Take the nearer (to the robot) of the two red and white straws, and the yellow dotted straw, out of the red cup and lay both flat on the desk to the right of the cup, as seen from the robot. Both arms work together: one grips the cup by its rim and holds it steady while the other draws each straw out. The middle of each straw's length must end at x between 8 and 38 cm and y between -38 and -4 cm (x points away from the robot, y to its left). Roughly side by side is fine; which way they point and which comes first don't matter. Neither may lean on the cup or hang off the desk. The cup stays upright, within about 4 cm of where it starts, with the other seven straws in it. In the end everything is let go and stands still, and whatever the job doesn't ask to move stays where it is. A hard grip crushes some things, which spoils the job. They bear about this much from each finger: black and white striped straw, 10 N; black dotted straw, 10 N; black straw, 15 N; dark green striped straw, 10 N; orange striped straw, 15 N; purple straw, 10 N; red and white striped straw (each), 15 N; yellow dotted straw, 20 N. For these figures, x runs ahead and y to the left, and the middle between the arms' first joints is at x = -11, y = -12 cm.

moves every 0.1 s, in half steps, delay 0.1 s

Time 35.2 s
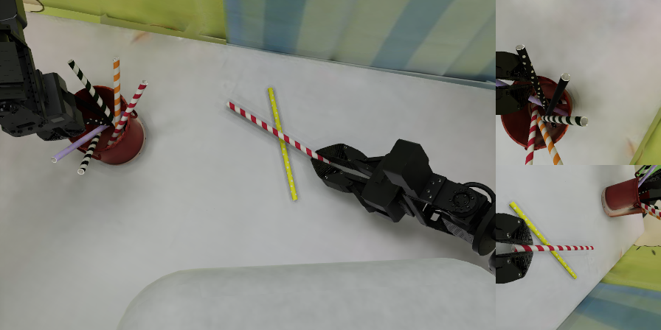C579 R526718291433561543555501584008e618627212 L433703296500600500596500527002e376591254

R505526493 L500500500500500500513
R505522495 L501498504500500500506
R503520495
R503518493500500500515 L500494502
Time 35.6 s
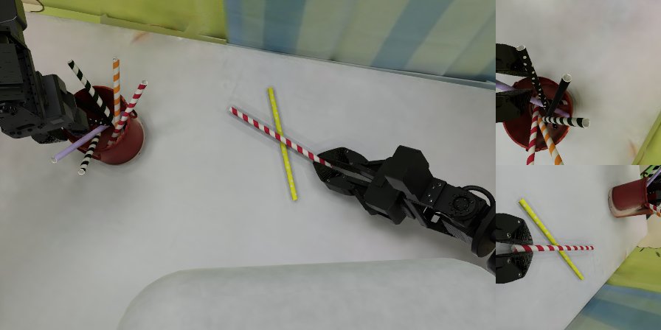C579 R527723290432560543554500584008e617629212 L432704296500600500596500527016e376592253

R501512496500500498515 L500488502
R501508496500500498513 L502476502
R500504498500500500505 L503470504
L505476505
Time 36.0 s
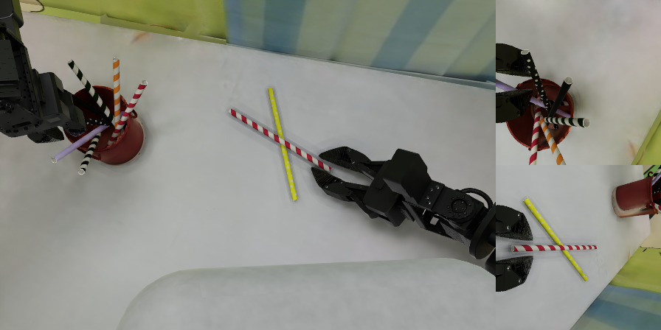C579 R527724290433560543554500584022e616630212 L432701296499600499596501527016e375592252

R502498498 L505476503
R502490498 L502470502
R502486498 L503468504
R502484502 L505468503
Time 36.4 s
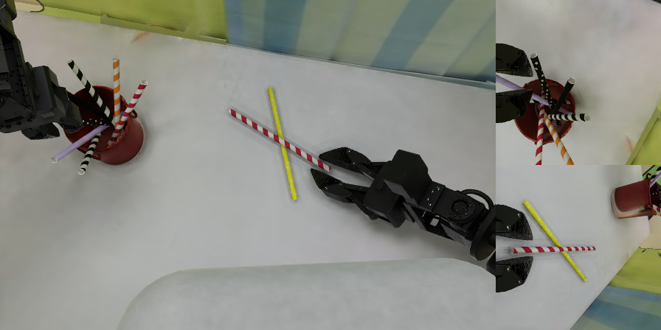C579 R527723289432560542553500585022e617629211 L432696296499600499596501527016e374593249

R503486504 L505472503
R510454500 L494450499
R517424495 L485428494
R531400491e539444455 L479426497
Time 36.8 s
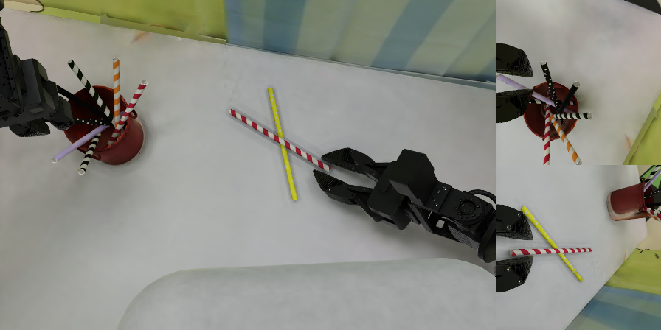C579 R528717288433561542553501584022e619625209 L430688294499600498596502527016e372595244

R537396482e537436445 L473432496
R526438487 L484460499
R508480497 L499484504
L502496502
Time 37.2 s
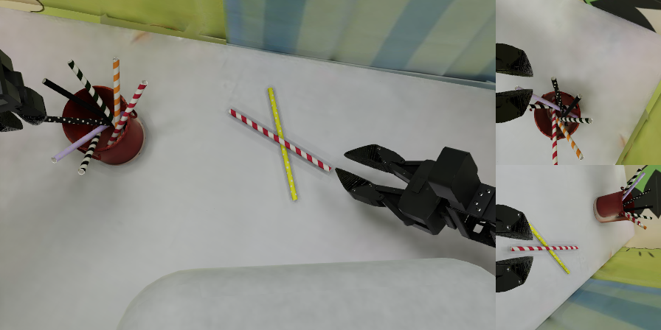C579 R534702285433560543554500584022e625616202 L426678293499600500596501528016e370599235

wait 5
R495510505
R489520508
R485526509
R485528507
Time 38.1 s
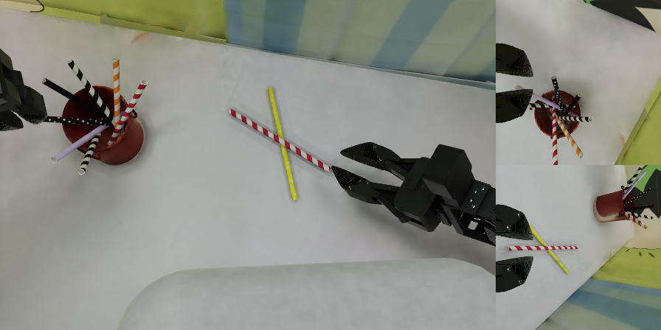C579 R532704287432560543554500584022e624617204 L427677294500600500596500527016e370599235

R488522504
R490522504
R491526506
R489530506
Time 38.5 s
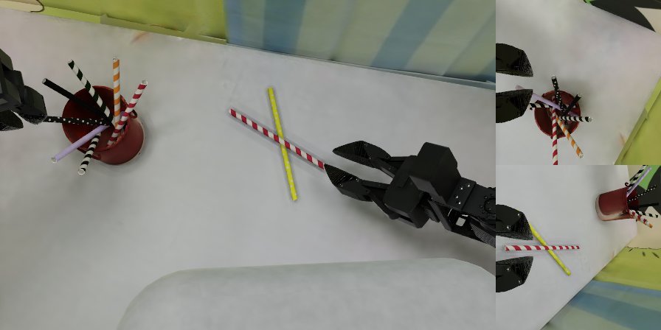C579 R530708288433560543554500584022e622621206 L427677294500600500596500527016e370599235

R489532506
R489532506
R494520501
R496520501
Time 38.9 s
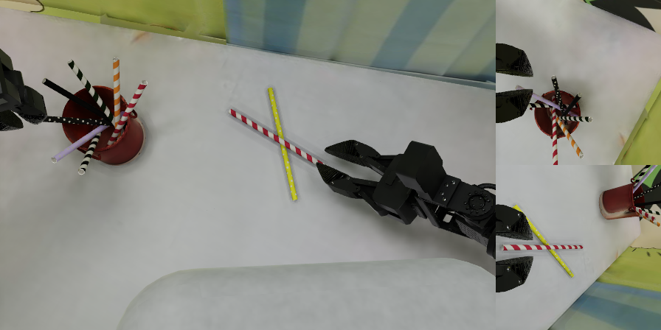C579 R528714290433560543554500584022e620625208 L427677294500600500596500527016e370599235

R494526503
R492534501
R494532499
R496532499
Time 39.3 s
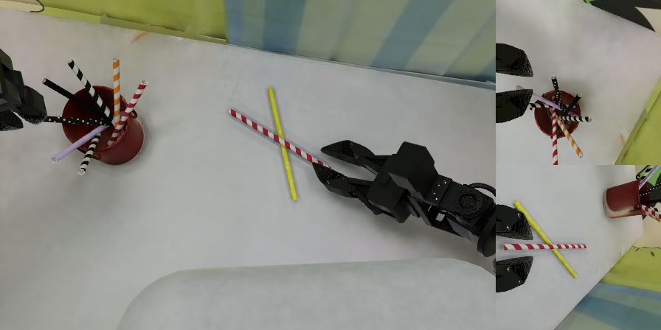C579 R527718291433560543554500584022e618628210 L427677294500600500596500527016e370599235

R496530499
R497524496
R499518496500498500485
R499514496500498500485
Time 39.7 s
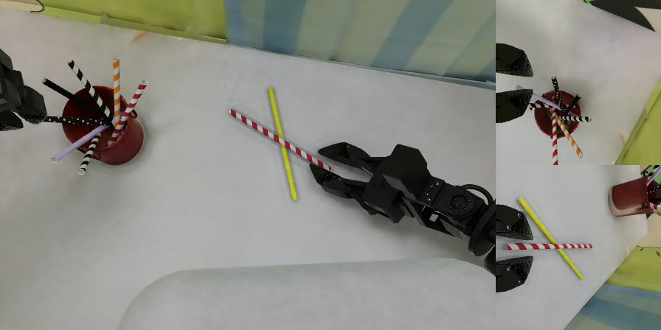C579 R527723291433560543554500584021e616630211 L427677294500600500596500527016e370599235

R500510498500498500488
R497506496
R498504498e497508492
R498502498
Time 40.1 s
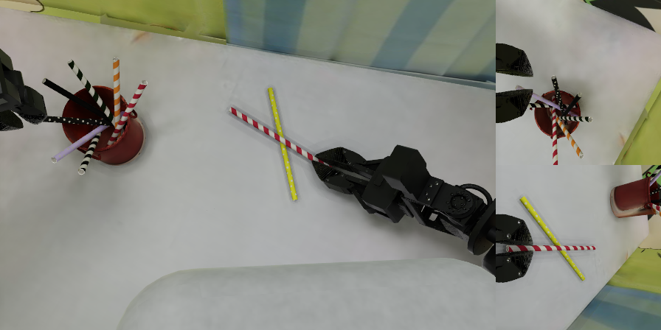C579 R527724291432560542553500585006e615631211 L427677294500600500596500527016e370599235

R500490498
R500478498500500500508
R500452502
R501432504
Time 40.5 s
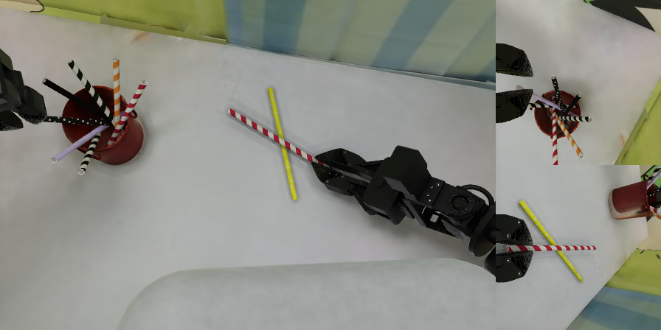C579 R526721290432560542553501585006e616630210 L427677294500600500596500527016e370599235

R499448508
R499480506
hold
hold
